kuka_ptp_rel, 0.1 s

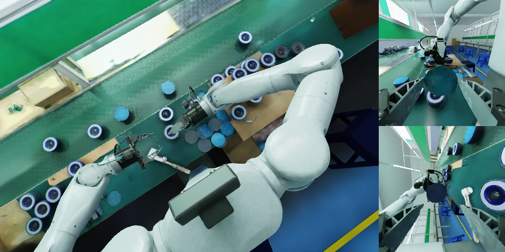R joints -26 -28 -26 -106 122 23 37, 247 -8 160, -5 98 -19, 6 -19 -98, 76. L joints 54 -19 -9 -103 -50 -30 -46, 250 69 162, -3 -98 -19, -100 3 -1, 65. Camera 123 -13 908, 14 -9 -99, -55 -84 -1

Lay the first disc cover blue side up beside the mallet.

R: PTP_REL {A1 1.70, A2 1.13, A3 -0.18, A4 -1.65, A5 -0.84, A6 1.26, A7 -3.75}
R: GRIP(75.9)
L: PTP_REL {A1 -1.09, A2 1.27, A3 -0.22, A4 -1.02, A5 2.01, A6 3.01, A7 -0.04}
L: GRIP(58.0)
